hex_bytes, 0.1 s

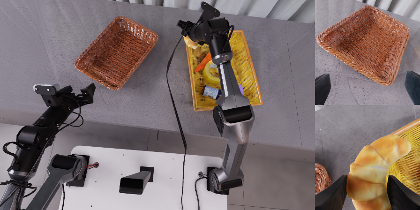R 143 618 509, -15 81 57, 89 36 -28, 48. L -257 589 260, 23 48 85, 95 -31 -8, 90. Camera 771, 1 95 32, 100 -1 0

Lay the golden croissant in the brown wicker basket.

79B6C67FB8EE7C96B69568978D190C7756DE7382BB
